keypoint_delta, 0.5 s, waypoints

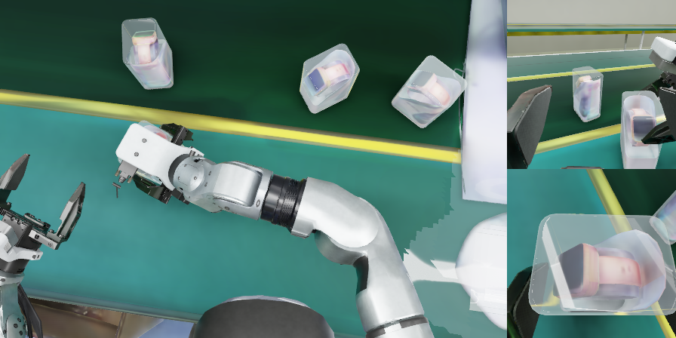R -183 769 145, -60 70 38, 50 -4 87, 73. L -290 672 97, 46 -6 89, 89 -1 -46, 80. Camera 874, -4 99 15, 100 4 0

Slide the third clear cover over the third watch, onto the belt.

R500481501502492516491494492 L500500500504500498496500502
